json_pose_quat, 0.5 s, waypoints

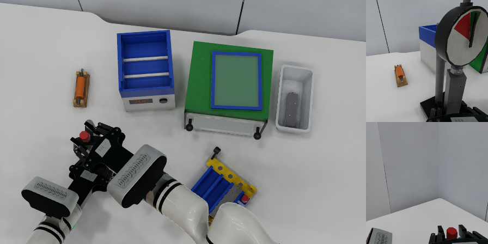R 332 209 222, 48 82 -29, 86 -51 0, 30. L 327 211 44, 84 -23 -49, -27 -96 0, 33. Camera 115 3 1025, 31 4 -95, 12 -99 0
{"right": {"position": [0.332, 0.209, 0.222], "rotation": [0.294, -0.698, -0.400, -0.516], "gripper": 0.030}, "left": {"position": [0.327, 0.211, 0.044], "rotation": [0.067, 0.856, -0.116, 0.500], "gripper": 0.033}}

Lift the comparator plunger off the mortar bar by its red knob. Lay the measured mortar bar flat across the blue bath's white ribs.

{"right": {"position": [0.331, 0.209, 0.219], "rotation": [0.296, -0.700, -0.397, -0.515]}, "left": {"position": [0.323, 0.212, 0.103], "rotation": [0.060, 0.880, -0.114, 0.456], "gripper": 0.034}}
